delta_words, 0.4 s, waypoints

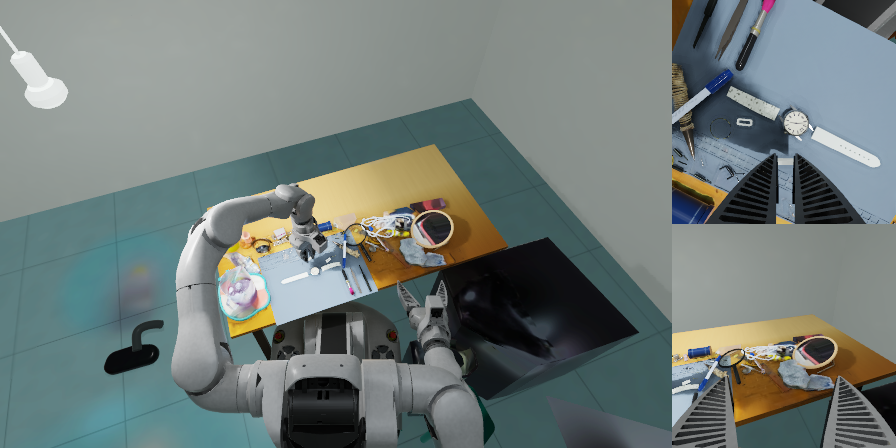R 237 1094 536, 0 39 92, 100 1 0, 119. L -122 1248 724, 1 100 -1, -69 0 -72, 18. Camera 1287, -1 82 57, 100 2 0

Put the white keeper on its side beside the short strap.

L right 59 near 26 tipaway 1 cw 8 close 5
